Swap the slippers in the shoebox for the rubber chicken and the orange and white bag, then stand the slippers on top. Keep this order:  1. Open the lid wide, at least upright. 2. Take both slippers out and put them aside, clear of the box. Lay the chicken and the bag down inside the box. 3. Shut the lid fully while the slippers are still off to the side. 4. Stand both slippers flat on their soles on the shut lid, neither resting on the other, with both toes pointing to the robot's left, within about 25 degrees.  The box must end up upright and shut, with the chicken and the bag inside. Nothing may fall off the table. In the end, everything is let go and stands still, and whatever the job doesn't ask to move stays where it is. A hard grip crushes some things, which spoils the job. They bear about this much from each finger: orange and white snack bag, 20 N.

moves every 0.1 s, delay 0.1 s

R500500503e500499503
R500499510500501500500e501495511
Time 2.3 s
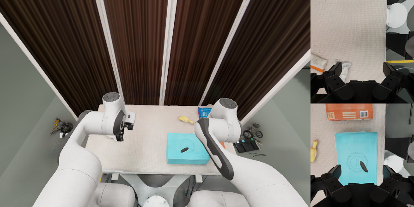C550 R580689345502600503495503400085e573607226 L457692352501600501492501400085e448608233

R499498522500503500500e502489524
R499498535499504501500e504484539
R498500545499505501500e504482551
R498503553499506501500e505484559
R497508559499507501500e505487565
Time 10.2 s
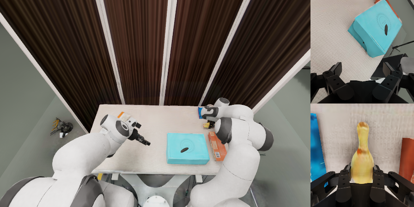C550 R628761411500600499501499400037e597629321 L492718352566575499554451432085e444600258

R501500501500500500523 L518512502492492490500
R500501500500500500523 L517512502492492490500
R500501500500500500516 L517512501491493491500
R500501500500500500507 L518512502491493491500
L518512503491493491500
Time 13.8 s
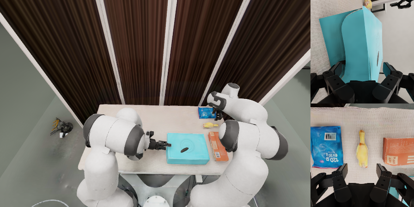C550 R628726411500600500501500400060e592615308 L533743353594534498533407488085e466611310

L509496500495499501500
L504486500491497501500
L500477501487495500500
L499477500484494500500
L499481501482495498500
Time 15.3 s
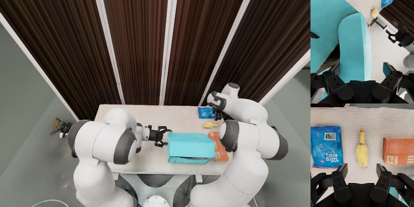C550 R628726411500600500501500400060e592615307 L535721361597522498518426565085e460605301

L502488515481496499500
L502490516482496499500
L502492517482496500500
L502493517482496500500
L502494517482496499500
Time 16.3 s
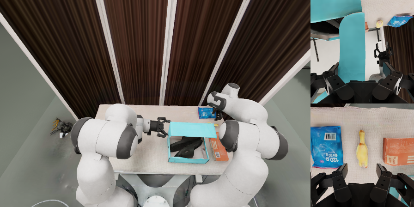C550 R628726411500600500501500400060e592615307 L537714376598518500502488599085e461607305

L506498505481495500500
L506497509482495500500
L506499513482496500500
L505501518482496500500
L503503521482495500500
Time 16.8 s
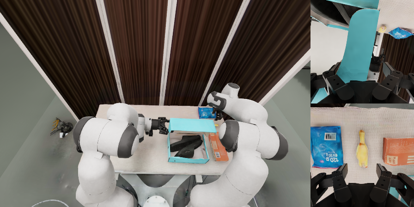C550 R628726411500600500501500400060e592615307 L539713381599517502494523597085e461608307

L503504521482495500500
L503505520482495500500
L504508520481495499500
L503509520482495499500
L502510519482496499500
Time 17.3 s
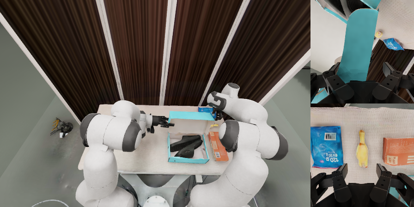C550 R628726411500600500501500400060e592615307 L540716391598517505486554583085e463612313

L502510519482496499500
L502512518482495499500
L503514516482495499500
L503518515482494500500
L503520516482494500500
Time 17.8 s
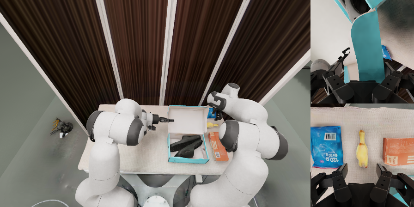C550 R628726411500600500501500400060e592615307 L541723399598517508481579559085e465618321

L503525514483493501500
L503529512483492502500
L502531507483491502500
L502531504483492502500
L496523500487493501500
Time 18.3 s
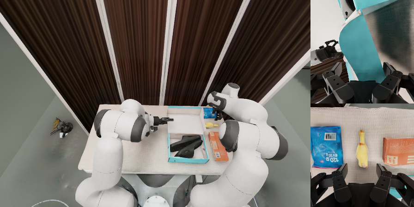C550 R628726411500600500501500400060e592615307 L541737405596523515474593527085e467624327

L491515499490495501500
L480499496495497500500
L471490495
L473472494
L479462494
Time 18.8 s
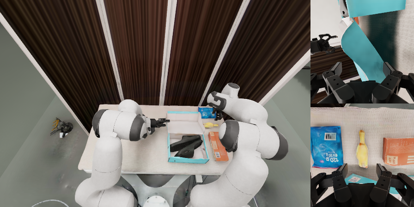C550 R628726411500600500501500400060e592615307 L533740404595525519472595515085e465624327

L489459495
L490463496
L494482497
L498495498
L501504499
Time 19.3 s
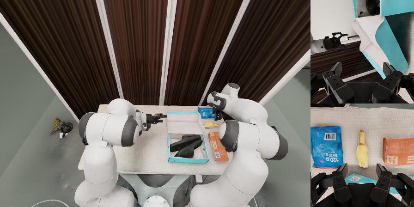C550 R628726411500600500501500400060e592615307 L527724402595525519472595515085e460614317

hold
hold
hold
hold
R491494495499499500490 L495499501507503503500
R483488489499498500490 L489498502513505505500
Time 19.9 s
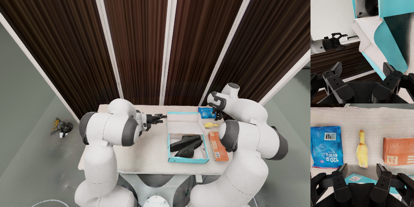C550 R628726411500600500501500400058e591615307 L527725402595526518471594517085e460614317

R477484484498498500493 L484496502516506506500
R478486484498498499500 L483496501516506506500
R479492484 L484498501516507507500
R477494485498498499500 L484498501517507507500
R477494483 L485498502517507506500
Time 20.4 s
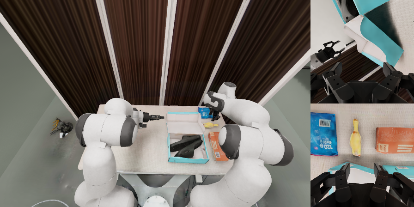C550 R618720404500600497505497400049e587610300 L520723403594531516465583543085e459613315

R478494484498498499500 L484498502516507506500
R478496483 L483499503516508506500
R477497484498498499500 L483498504516508506500
R477497484 L484498503516508506500
R477497484498498499500 L484499502516509506500
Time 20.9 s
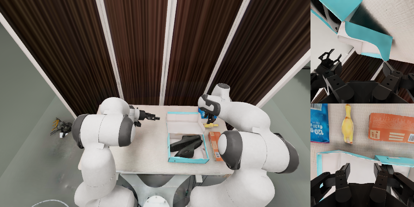C550 R604717395501600495510495401049e582605292 L511723405591538514465558573085e457612314

R477497483 L484499503516509506500
R477497483498498499500 L483500505516508505500
R477498483 L484500504516509505500
R477498483498498499500 L484501503516510505500
R477499484 L484500504515510505500
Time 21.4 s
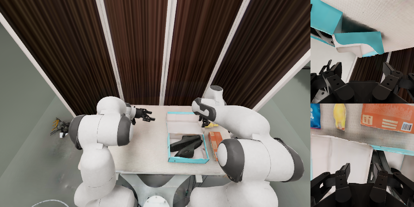C550 R592716387502600492514492401049e578602284 L503722407589544512473529592085e455612314

R477499484498498500500 L484501505515510505500
R477499484498498500500 L484501504515510505500
R476499483498498500500 L485501504515510505500
R476499484499498499500 L484501504515510505500
R476500483499498500500 L484501505515511505500
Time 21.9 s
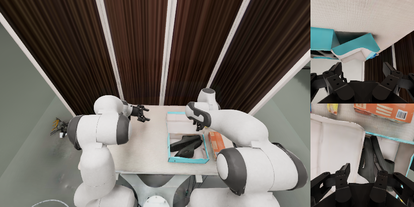C550 R580716379503599489518489402049e575601278 L495723410586550509489500599085e453612315

R477501483498499500500 L484501505515511504500
R477501484498499500500 L484501504514512504500
R477502484498498499500 L484501504514512504500
R476502484 L484501505514512504500
R477504483499498500500 L484501505514511504500
